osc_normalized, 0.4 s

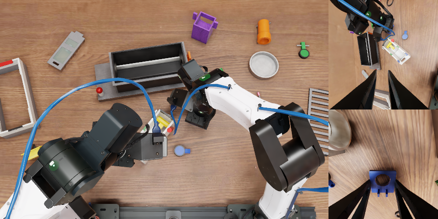R 294 -80 14, -1 -2 -100, 93 -37 0, 49. L 192 100 247, 49 -26 -83, -87 -2 -50, 24. Camera 28 35 895, 31 -1 -95, 0 -100 1

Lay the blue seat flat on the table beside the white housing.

[-0.004, -0.006, -0.007, -0.005, 0.004, -0.001, 0.71, 0.000, 0.000, 0.000, 0.000, 0.000, 0.000, 0.48]
